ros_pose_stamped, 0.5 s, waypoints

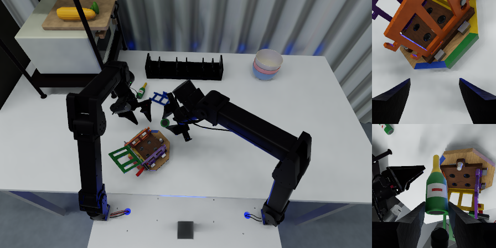R 265 79 212, 22 61 -76, -74 -40 -54, 32. L 346 191 104, -32 -42 -85, 10 88 -47, 69. Camera -171 4 853, 56 1 -83, 2 -100 1
right_pose: {position: {x: 0.2654, y: 0.0794, z: 0.2124}, orientation: {x: -0.835, y: 0.427, z: 0.045, w: 0.345}}
right_gripper: {position: 0.0316}
left_pose: {position: {x: 0.3463, y: 0.1914, z: 0.1040}, orientation: {x: -0.088, y: -0.957, z: 0.233, w: 0.148}}
left_gripper: {position: 0.0693}

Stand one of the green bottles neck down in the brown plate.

right_pose: {position: {x: 0.2142, y: 0.1675, z: 0.1768}, orientation: {x: -0.776, y: 0.537, z: 0.159, w: 0.290}}
right_gripper: {position: 0.0000}
left_pose: {position: {x: 0.3457, y: 0.1915, z: 0.1032}, orientation: {x: -0.087, y: -0.957, z: 0.233, w: 0.150}}
left_gripper: {position: 0.0697}
